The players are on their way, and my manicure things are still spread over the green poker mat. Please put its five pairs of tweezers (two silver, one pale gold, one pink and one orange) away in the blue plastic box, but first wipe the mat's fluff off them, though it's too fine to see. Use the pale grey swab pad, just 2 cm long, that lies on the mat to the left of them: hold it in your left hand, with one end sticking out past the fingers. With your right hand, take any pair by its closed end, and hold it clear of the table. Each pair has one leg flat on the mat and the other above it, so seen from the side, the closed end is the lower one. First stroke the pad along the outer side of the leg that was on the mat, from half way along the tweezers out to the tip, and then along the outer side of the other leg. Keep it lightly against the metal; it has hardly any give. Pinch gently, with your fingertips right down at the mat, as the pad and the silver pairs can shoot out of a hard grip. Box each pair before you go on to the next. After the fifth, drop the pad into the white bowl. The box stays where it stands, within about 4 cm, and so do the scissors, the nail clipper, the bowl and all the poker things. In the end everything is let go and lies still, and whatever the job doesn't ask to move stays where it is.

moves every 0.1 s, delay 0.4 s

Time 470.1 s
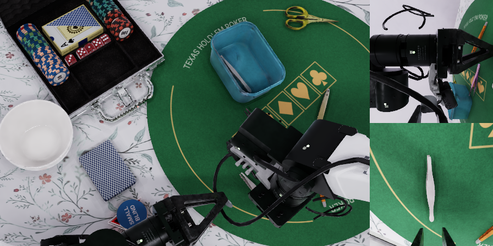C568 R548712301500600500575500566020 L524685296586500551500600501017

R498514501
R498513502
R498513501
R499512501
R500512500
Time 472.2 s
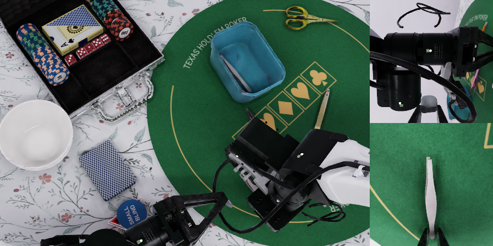C568 R548718300499600500575500566008 L524685296586500551500600501017

hold
hold
R500502500499500500508
hold
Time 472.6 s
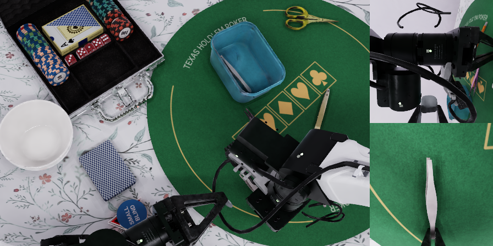C568 R548718300499600501575500566004 L524685296586500551500600501017

hold
R500500499
R500499499
R500496499
R500494499499500499508
R500488501499498500500
R499481503500497500500
R497474507500490501500
R495468512501485502500
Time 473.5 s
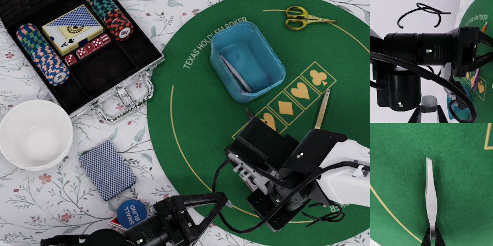C568 R548718300499600501575500566005 L524685296586500551500600501017

R494464516501479503500
R495462517501476503500
R497462518501474503500
R498462517501472503500
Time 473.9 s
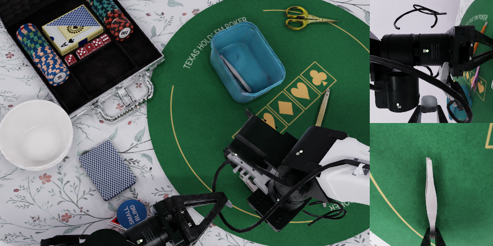C568 R548716301501600499571500570005 L524685296586500551500600501017

R498463515501471503500
R499464514500471502500
R498464514500471502500
R498464515500471502500
